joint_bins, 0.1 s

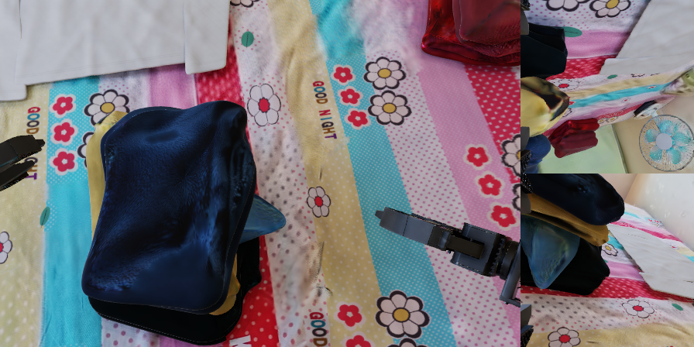R joints 10 -23 -30 -119 -96 78 -6, 388 -192 183, 57 73 -38, 19 -57 -80, 82. L joints -26 25 29 -83 47 89 -31, 536 306 174, 62 -70 -36, -11 -53 84, 82. Camera 155 2 819, 44 -4 -90, -8 -100 0

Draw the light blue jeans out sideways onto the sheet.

120 129 139 148 123 130 130 255 128 132 127 145 149 128 136 255
